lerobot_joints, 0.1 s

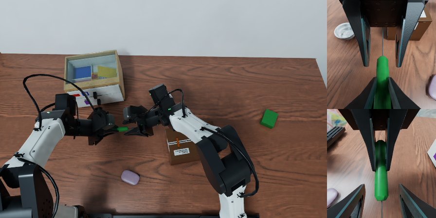R joints 32 117 77 -13 -60 -50, 320 112 134, -19 89 -40, 98 22 2, 44. L joints 6 93 58 -47 53 80, 310 153 144, 20 -77 -61, -97 -23 -2, 16. Camera 18 -35 879, 46 1 -89, 2 -100 -1
{"right_j1.pos": 31.9, "right_j2.pos": 117.5, "right_j3.pos": 76.9, "right_j4.pos": -12.9, "right_j5.pos": -59.8, "right_j6.pos": -50.3, "right_grip.pos": 49, "left_j1.pos": 6.0, "left_j2.pos": 92.6, "left_j3.pos": 58.5, "left_j4.pos": -46.9, "left_j5.pos": 53.3, "left_j6.pos": 79.8, "left_grip.pos": 17}

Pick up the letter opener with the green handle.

{"right_j1.pos": 31.9, "right_j2.pos": 117.5, "right_j3.pos": 76.9, "right_j4.pos": -12.9, "right_j5.pos": -59.8, "right_j6.pos": -50.3, "right_grip.pos": 43, "left_j1.pos": 6.0, "left_j2.pos": 92.6, "left_j3.pos": 58.5, "left_j4.pos": -46.9, "left_j5.pos": 53.3, "left_j6.pos": 79.8, "left_grip.pos": 0}
